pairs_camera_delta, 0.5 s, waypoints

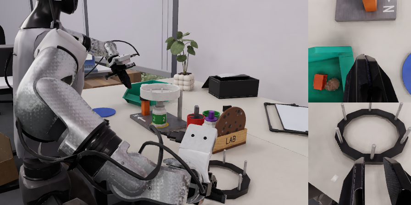R 94 146 487, 41 25 88, 89 12 -45, 21. L -97 -63 1017, 48 88 -7, -79 39 -48, 0. Camera 327, 0 -96 -29

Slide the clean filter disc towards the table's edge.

R: position x=+0 y=+0 z=+0 rotation rx=+0.0 ry=+0.0 rz=-0.1 grip=-1 | L: position x=-45 y=+37 z=+23 rotation rx=-7.0 ry=-11.4 rz=+4.2
